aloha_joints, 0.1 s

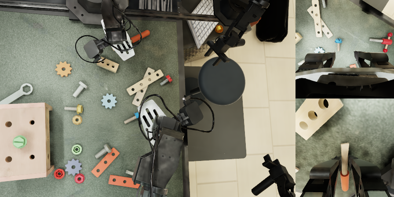R joints 16 -12 61 14 45 68, -94 -298 15, -19 -8 -98, 49 -87 -2, 12. L joints -19 23 -22 -1 83 44, -152 -3 182, -9 -11 -99, -49 87 -5, 39. Camera -2 0 860, -21 -12 -97, -98 2 21
[-0.334, 0.406, -0.388, -0.022, 1.446, 0.767, 0.67, 0.271, -0.202, 1.059, 0.245, 0.780, 1.178, 0.21]

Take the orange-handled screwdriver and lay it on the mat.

[-0.334, 0.406, -0.388, -0.022, 1.446, 0.767, 0.69, 0.271, -0.187, 1.062, 0.250, 0.779, 1.170, 0.00]
